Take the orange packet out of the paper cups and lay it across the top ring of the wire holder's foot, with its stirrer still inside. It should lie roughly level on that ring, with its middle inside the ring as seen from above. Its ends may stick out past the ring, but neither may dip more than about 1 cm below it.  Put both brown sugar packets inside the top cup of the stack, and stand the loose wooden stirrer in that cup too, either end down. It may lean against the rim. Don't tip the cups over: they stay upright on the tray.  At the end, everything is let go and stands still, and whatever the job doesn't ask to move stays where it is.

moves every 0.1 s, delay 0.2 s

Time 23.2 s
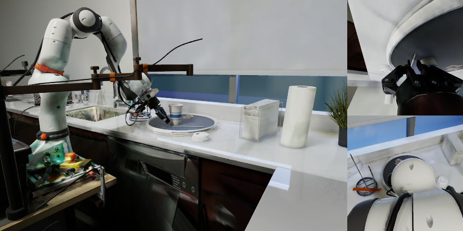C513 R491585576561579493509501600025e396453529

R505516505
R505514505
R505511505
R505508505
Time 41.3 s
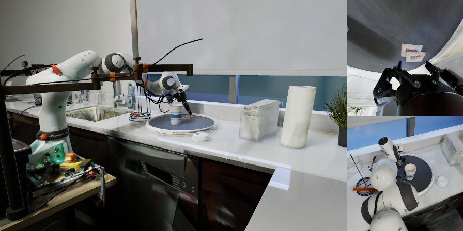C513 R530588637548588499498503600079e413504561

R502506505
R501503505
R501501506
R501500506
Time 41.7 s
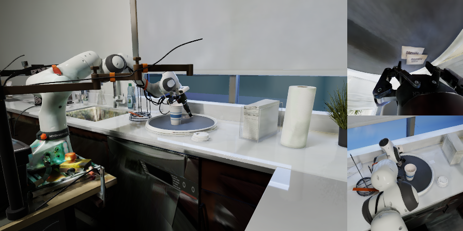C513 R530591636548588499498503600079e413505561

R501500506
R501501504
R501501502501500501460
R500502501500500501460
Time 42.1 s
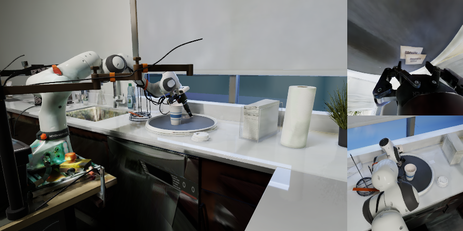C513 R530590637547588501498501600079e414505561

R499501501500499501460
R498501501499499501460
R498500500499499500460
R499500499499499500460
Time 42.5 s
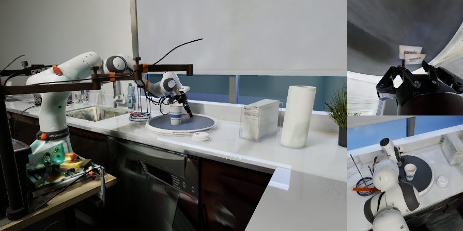C513 R531591638547588501498500600052e414506561

R499500498499500500460
R499500498499500500460
R499500498
R499500498
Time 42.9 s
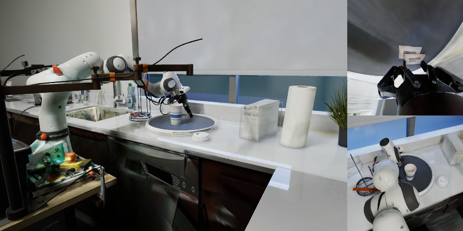C513 R531591638547588501497500600051e414506561

R499500498
R499500498
R499500498
R499500498
R499500498
R499500498
R499500499
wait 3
R499486500
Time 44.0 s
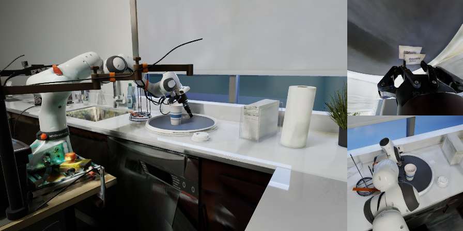C513 R531591638547588501497501600051e414505561

R499472499
R496450494500498503490
R493432489500496505490
R489421483499495508490
R485417480499494510490
R480422475500493511490
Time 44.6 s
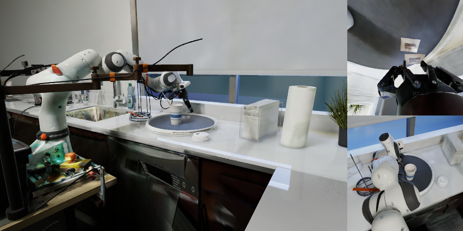C513 R531576636546589500495502600051e413498559

R478429471501492512490
R475448465501491512490
R473464461500491511490
R471482459500492510490
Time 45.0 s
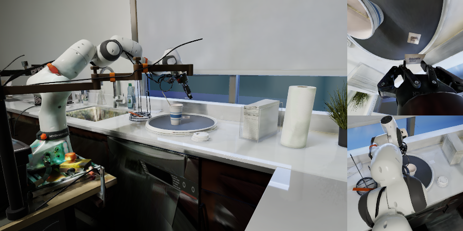C513 R527553628537593501489503599051e410483553

R469493458500492510490
R467501457501493510490
R467503457501493509490
R468503457501493508490
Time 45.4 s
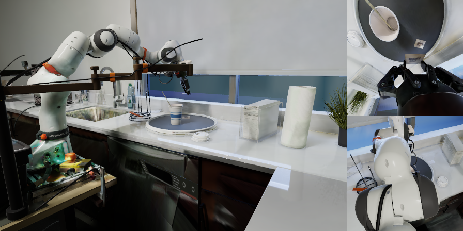C513 R521550616528596501483504598051e407471546

R469503458502493507490
R470502461502493506490
R473502465503493505490
R478500473503494503490
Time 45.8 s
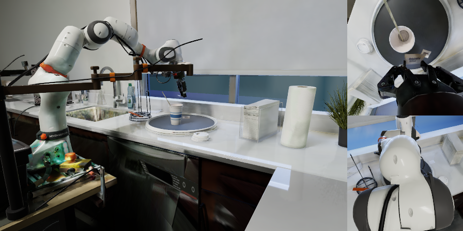C513 R514552602518598500478504597051e404463539

R483504481503495502490
R487506487503496501490
R490508492503496500490
R493508495503497500490
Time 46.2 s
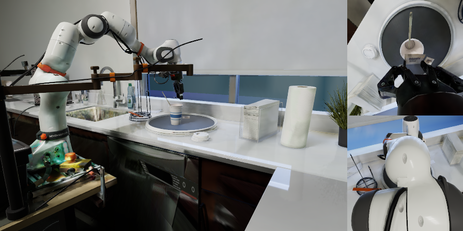C513 R508554594513599501474503596051e401458534

R496504498503497499490
R499502501503498498490
R501502503503498498490
R501503504503499498490
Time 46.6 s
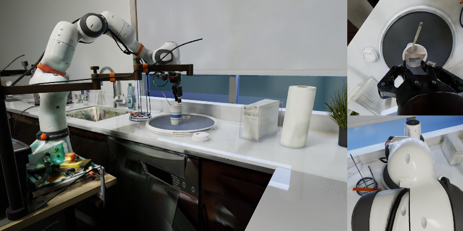C513 R506558591511599501472502596051e401457533

R502504505503499498490
R503505505503499497490
R503504505503499497490
R504502505503499497490
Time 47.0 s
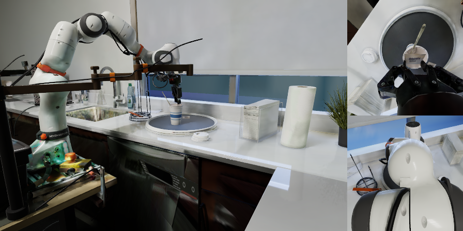C513 R506559591511599501472502596051e401457533

R504500506503499497490
R505498506503499498490
R504497506503499498490
R504497506503499498490
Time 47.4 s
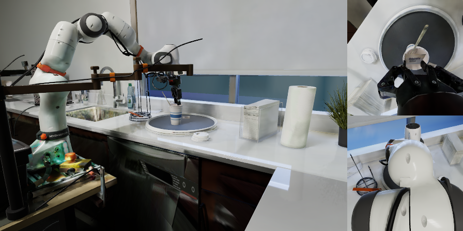C513 R506561591511599501472502596051e401457533

R504497504502499498490
R502498503
R501498501
hold
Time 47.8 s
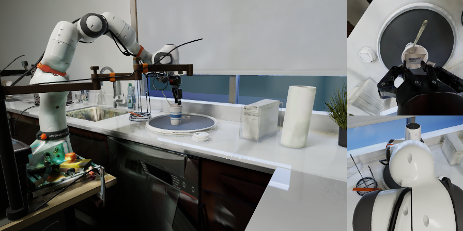C513 R507560592513599504472500596051e401457532

hold
hold
hold
hold
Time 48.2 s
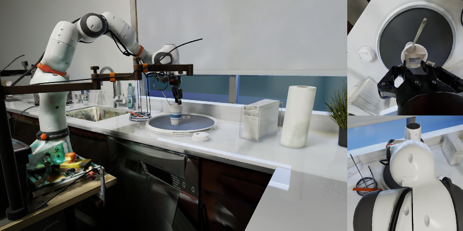C513 R507560593513599504471500596051e401457532

hold
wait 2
R499500499499500500517
R500500499499500500517
R500500499499500500517
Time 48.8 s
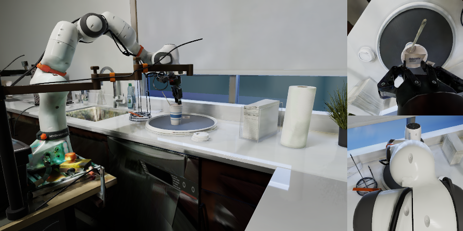C513 R507560592513599504471500596051e401457532

R500500499499500500511
hold
hold
hold
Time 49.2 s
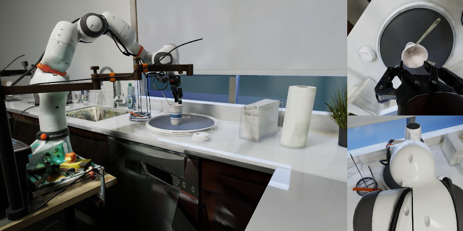C513 R507560592513599504471500596068e401457532

hold
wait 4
R502490507
R504480514500501499500
R509480528501504498500
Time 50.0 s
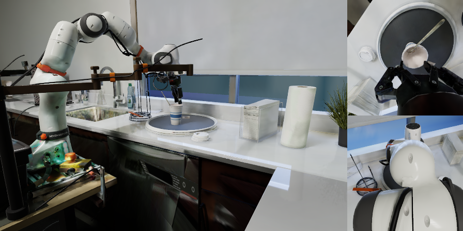C513 R507560592513599503471501596068e401457532

R512485539501507497500
R515495546500510497508
R519505550500511497508
R523514551499511496508
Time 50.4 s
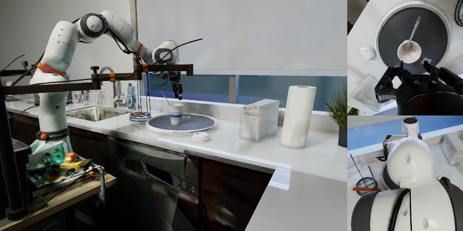C513 R507553600515599504475500597070e402459534

R525520551499512496500
R525525549499512496500
R525529547500512495500
R524533544500511495500
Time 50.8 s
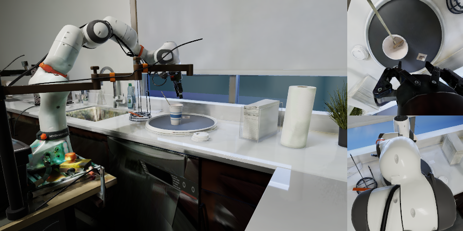C513 R511556612518598503485500599078e405466542

R523535540499511495500
R520527530499508496500
R518525527499507496500
R516522523499506496500
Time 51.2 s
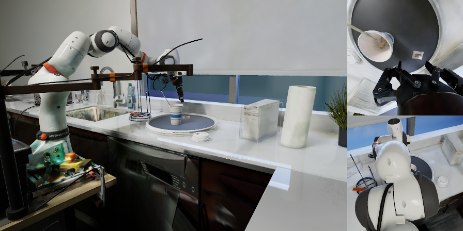C513 R514565623520598501494500600078e409476549

R515521522500506496500
R513519519500505497500
R512517517499505497500
R511515515499504497500
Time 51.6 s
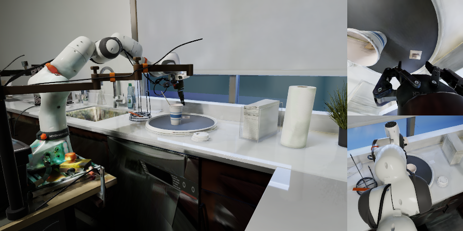C513 R516571628522598500499500600078e411483552

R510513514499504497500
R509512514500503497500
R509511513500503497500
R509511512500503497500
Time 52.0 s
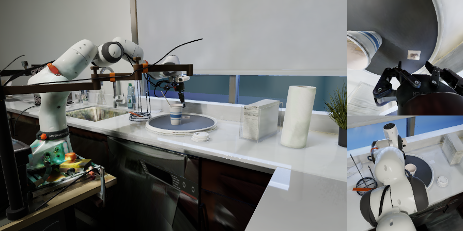C513 R517574630523597499502500600078e413488554

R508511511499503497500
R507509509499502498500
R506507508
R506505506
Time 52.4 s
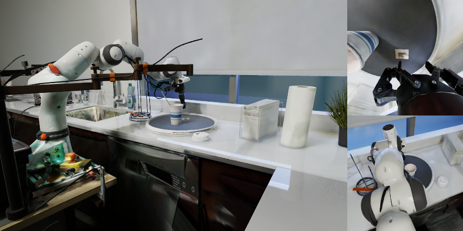C513 R518576632524597499504500600078e413491555

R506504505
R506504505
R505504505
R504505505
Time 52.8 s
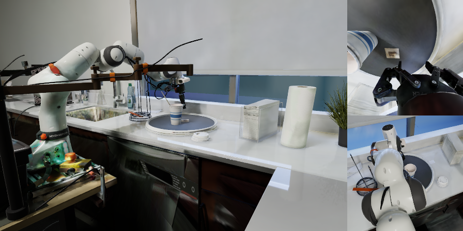C513 R519576632524597499504500600078e414493556

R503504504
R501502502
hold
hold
